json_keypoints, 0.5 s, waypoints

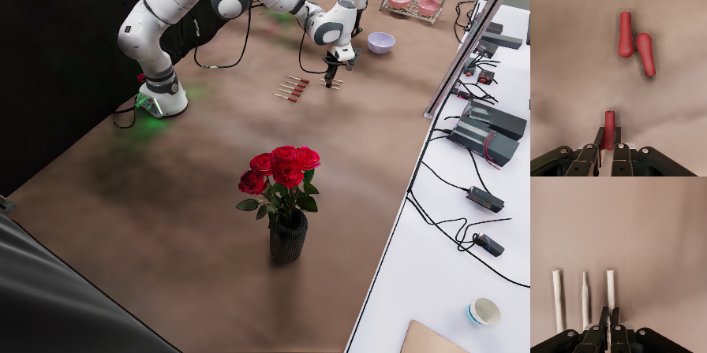R 533 -51 15, 0 0 -100, 8 -100 0, 5. L 469 328 15, -1 -1 -100, -96 27 0, 12. Camera 847 -1140 869, -29 48 -83, 86 51 0
{"right": {"points": [533.1, -50.9, 135.3, 531.6, -38.7, 15.3, 533.6, -63.7, 15.3]}, "left": {"points": [470.0, 329.1, 134.8, 453.9, 332.7, 14.9, 484.9, 324.2, 14.7]}}

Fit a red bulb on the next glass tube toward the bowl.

{"right": {"points": [468.6, -36.7, 227.0, 484.8, -28.0, 108.0, 494.9, -45.3, 109.8]}, "left": {"points": [468.3, 295.6, 224.7, 436.6, 292.6, 108.5, 456.1, 289.2, 105.1]}}
